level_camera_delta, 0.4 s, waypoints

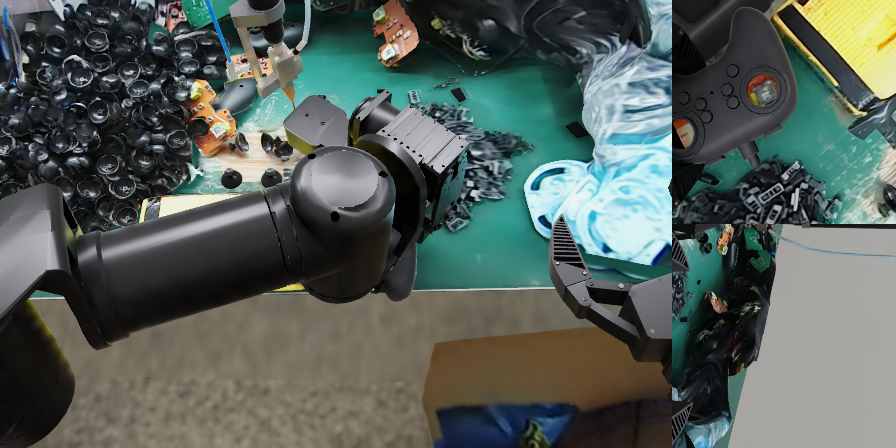R 209 509 281, -27 10 96, 95 -15 28, 94. L 37 703 304, 0 100 0, 64 0 76, 66. Camera 710, -4 90 44, 100 4 0

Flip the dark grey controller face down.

R483524489521481482491 L495476489500526500489
